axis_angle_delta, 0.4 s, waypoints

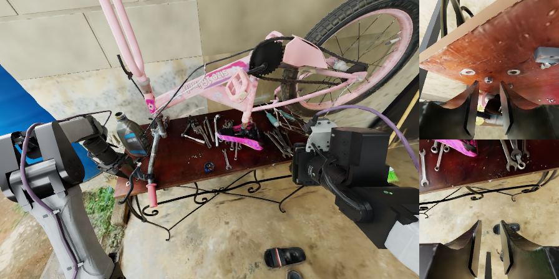R 342 -193 157, 82 10 -57, 13 -99 1, 26. L 347 392 23, -6 -21 -98, 96 -28 0, 30. Camera 54 -2 558, 68 14 -72, 13 -99 -7

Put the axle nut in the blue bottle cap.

right position: 0.2 0.3 -0.6; rotation: 0.25 0.39 0.89 1.7; gripper: 2.6
left position: -0.4 -0.8 0.1; rotation: -0.87 0.40 0.28 2.4; gripper: 3.0
